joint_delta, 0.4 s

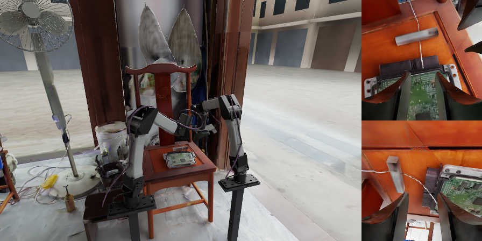R joints 11 109 89 -62 1 105, 385 -172 524, 13 2 -99, -99 8 -13, 37. L joints -56 101 65 7 -34 -18, 336 -70 567, 86 -29 -41, -31 -95 0, 31. Camera -738 280 1094, 90 -28 -34, -30 -95 0

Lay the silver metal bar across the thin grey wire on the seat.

R493481493518510490501 L491475532377506465501
